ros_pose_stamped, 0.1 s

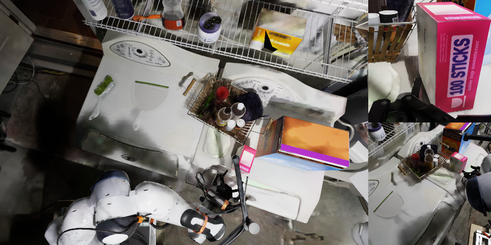R 240 -656 83, 77 -61 -21, -62 -79 2, 85. Camera 259 -409 1210, 22 0 -98, -1 -100 0
pose: {position: {x: 0.2397, y: -0.6563, z: 0.0831}, orientation: {x: 0.736, y: -0.248, z: 0.592, w: 0.215}}
gripper: {position: 0.0847}

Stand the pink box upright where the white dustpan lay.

pose: {position: {x: 0.2657, y: -0.6767, z: 0.0650}, orientation: {x: 0.749, y: -0.223, z: 0.597, w: 0.179}}
gripper: {position: 0.0850}
